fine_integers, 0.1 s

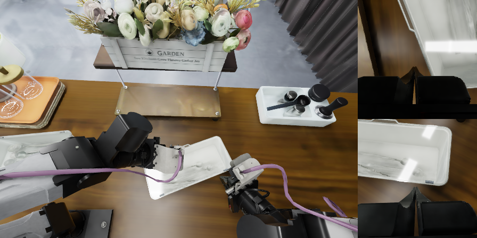R 115 -122 67, 73 41 -54, 47 -88 -3, 0. L 205 85 68, 29 -51 -81, -93 7 -37, 0. Camera 63 4 546, 46 0 -89, 0 -100 0
11538,-12185,6688,-24775,-6075,-13462,0,20466,8452,6798,18615,-22088,9158,0

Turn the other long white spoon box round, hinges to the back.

13127,-12753,5646,-24995,-7808,-12982,0,17920,8893,5418,18370,-22570,9057,0
